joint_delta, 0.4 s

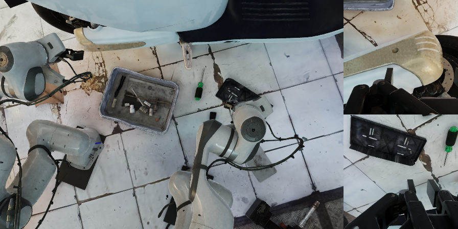R joints -1 -51 -6 -161 -2 133 -9, 379 -340 334, 40 2 -92, -6 100 -1, 25. L joints 4 -63 8 -160 3 126 6, 348 367 394, 48 -1 -88, -3 100 -2, 88. Camera 118 -171 1338, 13 8 -99, 35 -94 -3

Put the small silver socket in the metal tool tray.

R522689497536495591474501
